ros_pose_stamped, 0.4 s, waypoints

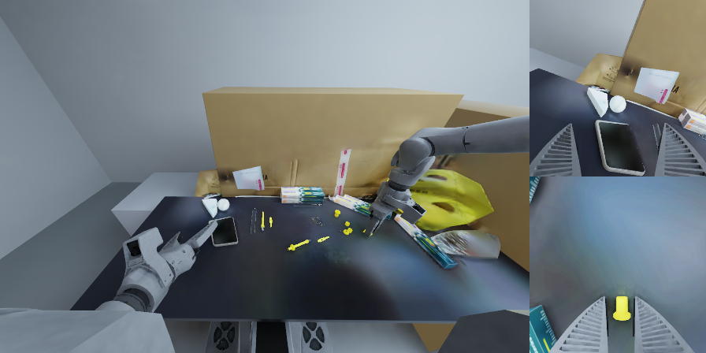R 300 -435 24, 0 -1 -100, -52 85 0, 37. L 208 245 152, 92 -4 -39, 11 -93 34, 119. Base. Camera -116 23 578, 83 0 -55, 0 -100 1
right_pose: {position: {x: 0.3004, y: -0.4348, z: 0.0243}, orientation: {x: 0.272, y: -0.962, z: 0.003, w: 0.001}}
right_gripper: {position: 0.0367}
left_pose: {position: {x: 0.2080, y: 0.2449, z: 0.1521}, orientation: {x: 0.820, y: 0.142, z: 0.542, w: 0.115}}
left_gripper: {position: 0.1190}
base: {forward: 0.0000, left: 0.0000, turn_left: 0.000}

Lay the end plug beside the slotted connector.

right_pose: {position: {x: 0.3007, y: -0.4339, z: 0.0227}, orientation: {x: 0.273, y: -0.962, z: 0.001, w: -0.001}}
right_gripper: {position: 0.0093}
left_pose: {position: {x: 0.2081, y: 0.2449, z: 0.1520}, orientation: {x: 0.820, y: 0.142, z: 0.542, w: 0.115}}
left_gripper: {position: 0.1189}
base: {forward: 0.0000, left: -0.0001, turn_left: 0.000}
